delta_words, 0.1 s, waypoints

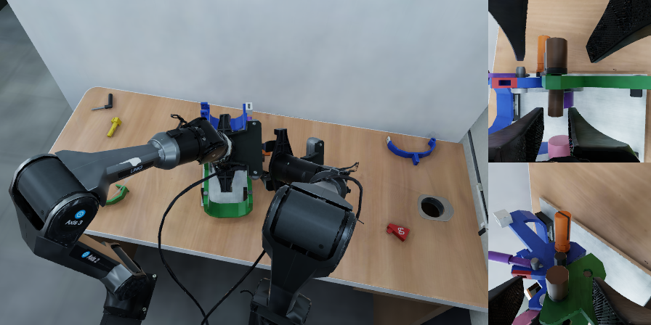R 49 704 497, -50 57 65, 2 76 -65, 61. L -18 694 494, 21 87 45, 3 46 -89, 23. Camera 807, 1 82 57, 100 -1 0

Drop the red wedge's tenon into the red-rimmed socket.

R right 3 up 8 near 8 tipaway 0 open 1 L left 8 up 16 near 8 cw 1 tipright 1 close 1
